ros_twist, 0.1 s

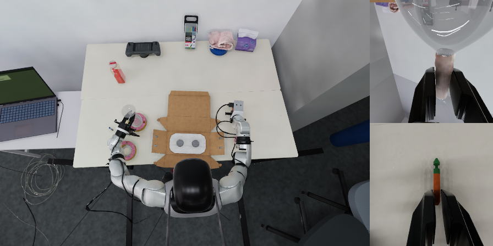R 404 -261 35, 66 -10 -74, -14 -99 1, 7. L 381 275 133, 90 -44 4, 44 90 -3, 14. Camera 34 27 1016, 31 -1 -95, -4 -100 0

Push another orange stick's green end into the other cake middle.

right_twist: {linear: {x: -0.034, y: 0.069, z: 0.066}, angular: {x: -0.14, y: -0.06, z: 0.74}}
right_gripper: {position: 0.000}
left_twist: {linear: {x: 0.003, y: -0.002, z: 0.013}, angular: {x: -0.01, y: -0.10, z: -0.02}}
left_gripper: {position: 0.000}
